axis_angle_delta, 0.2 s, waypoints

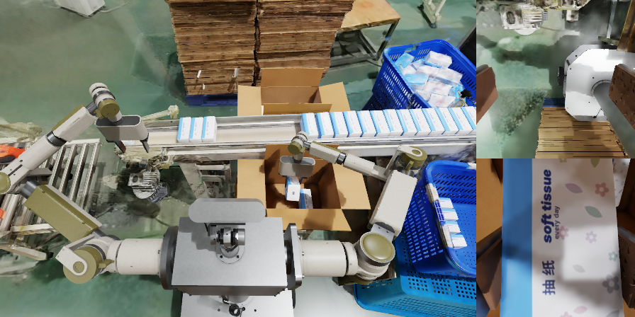R 416 -271 -86, -26 1 -97, -10 -100 2, 55. L 414 386 240, -1 0 -100, 3 -100 0, 84. Camera -143 -34 1091, 52 2 -86, 1 -100 -2

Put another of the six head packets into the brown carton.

right position: 1.6 1.1 -6.7; rotation: -0.09 -0.98 0.17 5.6; gripper: 4.2
